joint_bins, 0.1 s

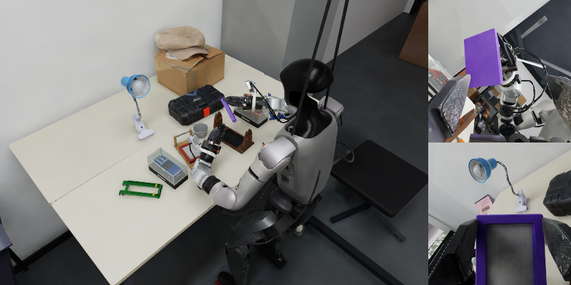R joints -27 -19 10 -31 82 32 -30, 344 -14 206, 82 58 -3, 40 -59 -70, 65. L joints -22 39 -7 13 -86 39 -69, 280 95 174, 28 -82 51, -64 24 73, 80. Camera -321 718 961, 50 -50 -71, -70 -71 0

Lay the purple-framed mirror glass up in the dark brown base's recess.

119 124 129 130 139 135 109 74 128 128 128 128 128 128 128 249
